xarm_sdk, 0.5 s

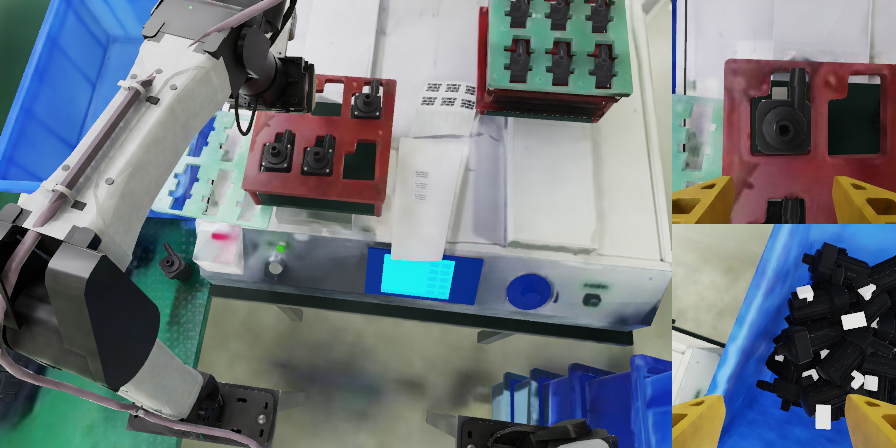R 95 -471 425, 18 -46 -87, -94 -34 -1, 61. L 418 160 341, 41 0 -91, 3 -100 2, 49. Camera 54 6 880, 32 9 -94, 13 -99 -6
right.set_servo_cartesian([95.4, -471.4, 425.1, -179.0, -29.2, -70.7])
right.set_gripper_position(553)
left.set_servo_cartesian([417.7, 160.2, 340.9, 178.9, -24.4, 2.5])
left.set_gripper_position(442)

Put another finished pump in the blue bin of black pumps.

right.set_servo_cartesian([154.5, -429.1, 413.3, -179.5, -30.5, -59.3])
right.set_gripper_position(562)
left.set_servo_cartesian([368.9, 203.9, 362.3, 179.1, -27.4, 14.4])
left.set_gripper_position(443)
